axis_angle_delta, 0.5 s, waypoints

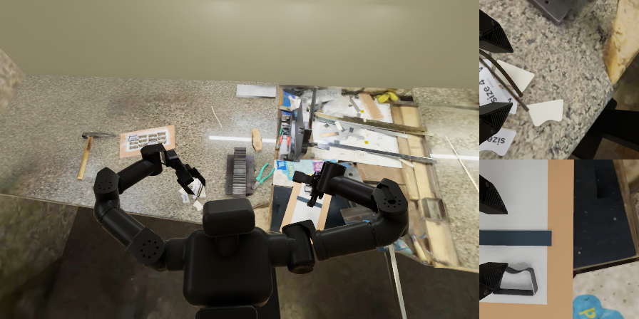R 298 -400 58, 0 1 -100, 92 -40 0, 61. L 379 173 44, -26 -35 -90, -56 81 -15, 63. Camera -127 -50 1289, 48 0 -88, -3 -100 -2

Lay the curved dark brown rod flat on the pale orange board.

right position: 0.0 0.0 0.0; gripper: 6.2
left position: 1.2 0.0 2.1; rotation: 0.70 -0.52 -0.48 2.8; gripper: 6.2
